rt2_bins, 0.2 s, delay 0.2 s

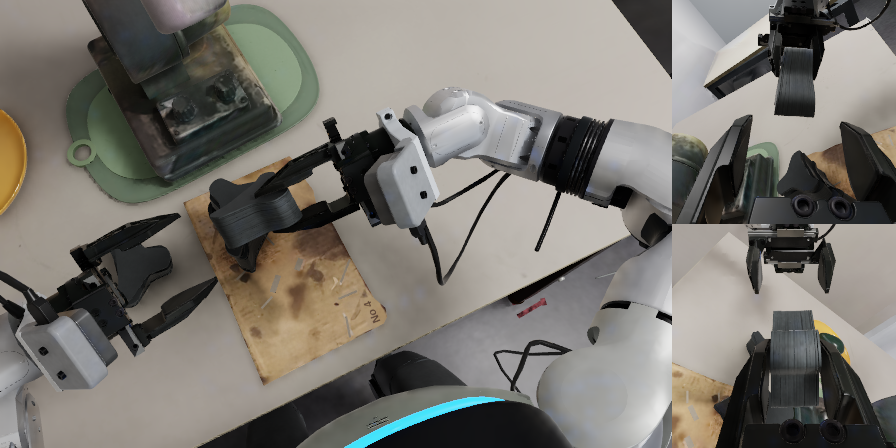R 254 6 220, -2 99 -15, 78 11 61, 30. L 244 87 220, 20 -98 -9, -79 -11 -61, 59. Camera 75 24 681, 30 -12 -95, -38 -92 0

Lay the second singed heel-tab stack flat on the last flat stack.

0 128 128 128 128 128 128 255 131 117 127 129 128 128 80
